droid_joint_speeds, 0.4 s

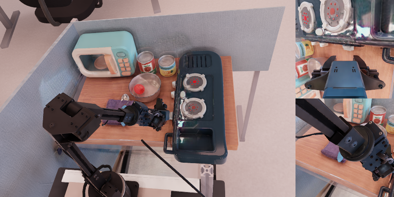R joints -30 2 54 98 12 -31, 268 -117 56, 61 -12 -78, -79 4 -62, 34. Camera -198 -259 740, 59 23 -77, 14 -97 -18

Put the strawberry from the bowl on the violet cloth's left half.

[0.33, 0.03, -0.36, -3.00, 0.12, 3.27, 0.33]
